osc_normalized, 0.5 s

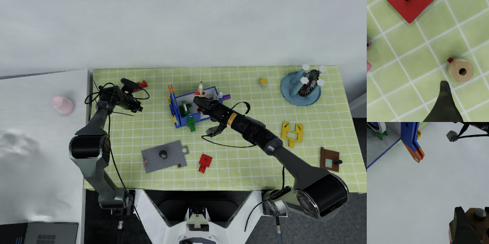R 334 -14 262, 61 77 -19, -40 51 77, 22. L 410 280 60, 21 -11 -97, -45 -89 0, 46. Camera -4 -1 999, 33 5 -94, 0 -100 -6

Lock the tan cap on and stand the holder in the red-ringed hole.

[0.000, 0.000, 0.000, 0.000, 0.000, 0.000, 0.80, 0.026, -0.007, -0.117, -0.002, 0.006, -0.047, 0.08]
